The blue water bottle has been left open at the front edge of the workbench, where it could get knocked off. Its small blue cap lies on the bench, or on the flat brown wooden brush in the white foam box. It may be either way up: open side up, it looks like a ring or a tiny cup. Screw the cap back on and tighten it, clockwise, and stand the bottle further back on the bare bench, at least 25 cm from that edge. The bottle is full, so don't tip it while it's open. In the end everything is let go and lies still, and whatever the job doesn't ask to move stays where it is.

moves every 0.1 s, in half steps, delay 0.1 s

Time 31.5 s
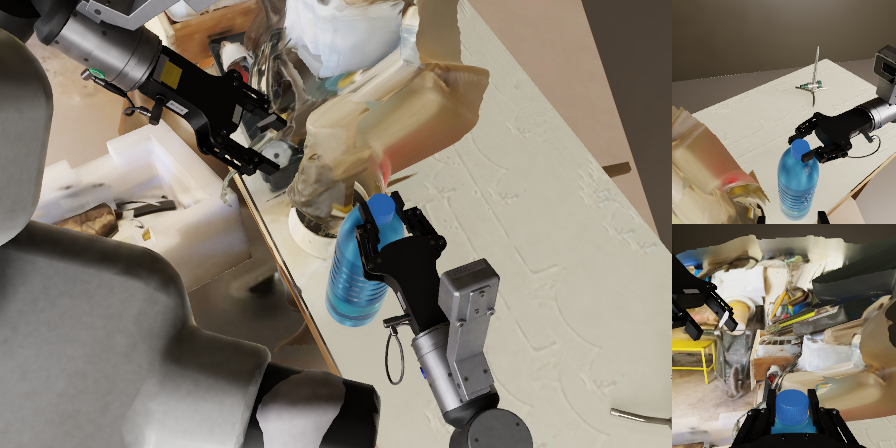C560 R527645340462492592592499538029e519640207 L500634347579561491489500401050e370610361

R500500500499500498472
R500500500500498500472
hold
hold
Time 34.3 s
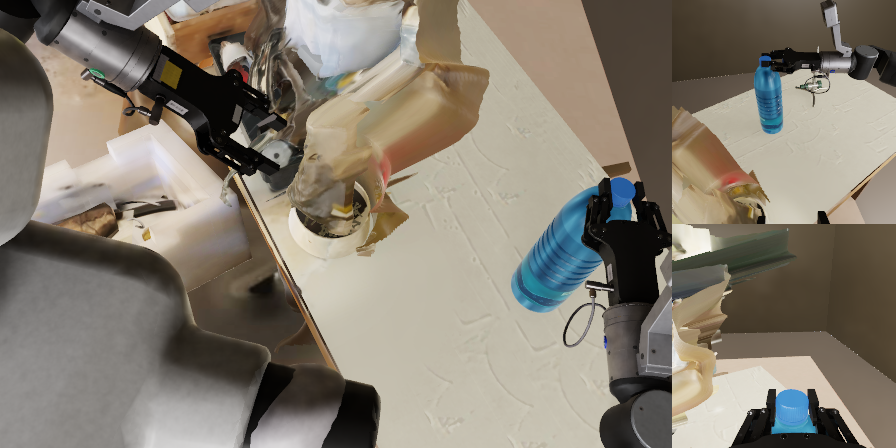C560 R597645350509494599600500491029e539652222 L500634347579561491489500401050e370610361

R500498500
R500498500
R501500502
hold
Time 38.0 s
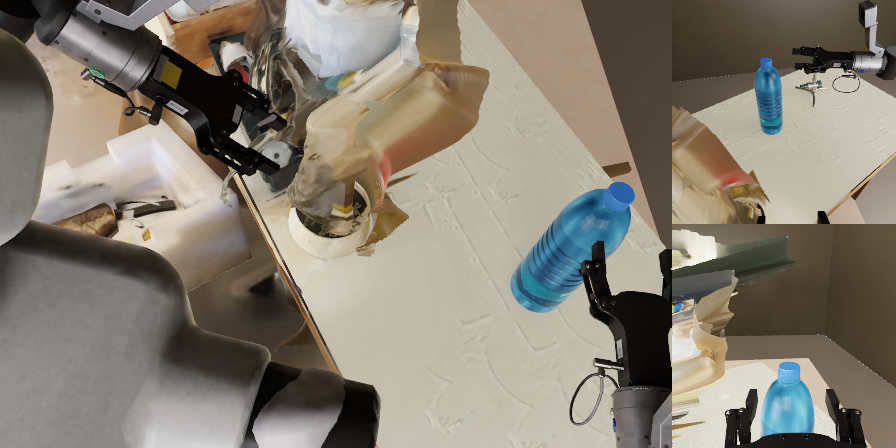C560 R595643329509492599600499491065e525649214 L500634347579561491489500401050e370610361

hold
hold
hold
hold
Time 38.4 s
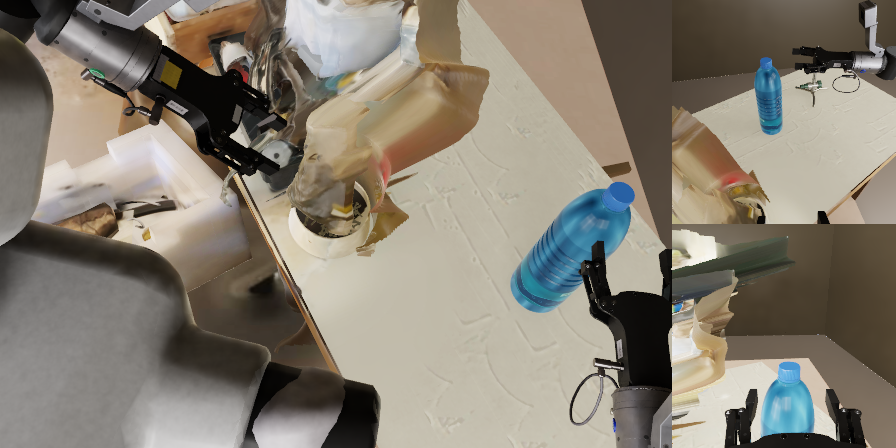C560 R595643329509492599600499491065e525649214 L500634347579561491489500401050e370610361

hold
hold
hold
hold
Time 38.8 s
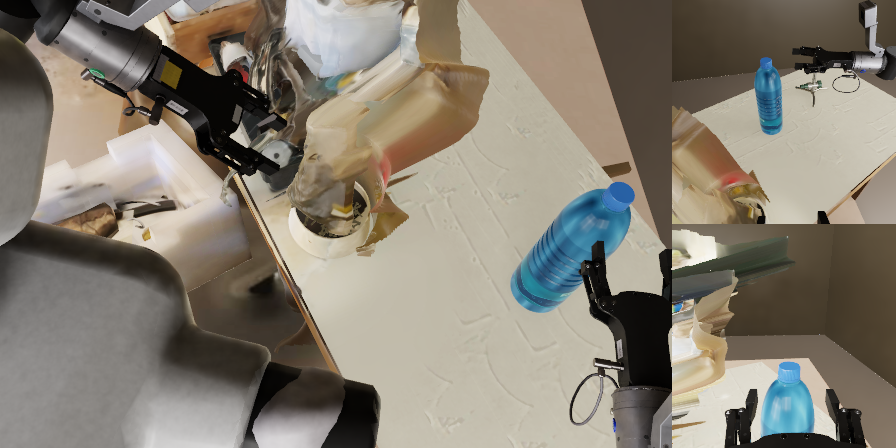C560 R595643329509492599600499491065e525649214 L500634347579561491489500401050e370610361

done
